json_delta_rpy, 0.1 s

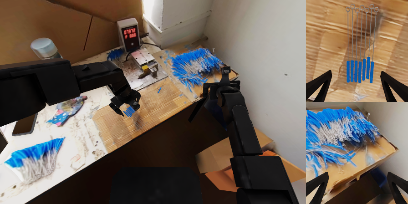R 610 -275 89, 84 -10 -53, -2 -99 16, 99. L 518 136 16, -18 -18 -97, -70 71 -1, 86. Base. Camera 217 25 600, 50 0 -87, 0 -100 0

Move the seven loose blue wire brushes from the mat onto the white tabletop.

{"left": {"rotation": {"roll": -0.1, "pitch": 0.1, "yaw": 0.1}, "grip": 0.87}}
